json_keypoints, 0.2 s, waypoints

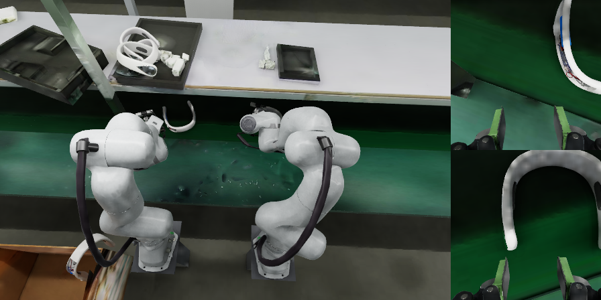R 614 -183 108, 56 -18 -81, -26 -97 3, 54. L 526 377 121, 58 21 -79, 38 -93 3, 54. Camera -171 -46 1211, 49 2 -87, 5 -100 1
{"right": {"points": [545.9, -161.2, 204.9, 623.3, -147.0, 107.0, 604.0, -218.5, 109.5]}, "left": {"points": [457.2, 352.0, 216.3, 540.2, 342.5, 122.6, 512.6, 410.8, 120.2]}}

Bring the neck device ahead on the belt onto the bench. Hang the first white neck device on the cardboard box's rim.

{"right": {"points": [597.6, -142.2, 186.9, 675.2, -128.1, 89.1, 655.8, -200.1, 91.8]}, "left": {"points": [561.1, 339.8, 188.3, 641.1, 330.4, 92.0, 613.6, 399.0, 90.7]}}
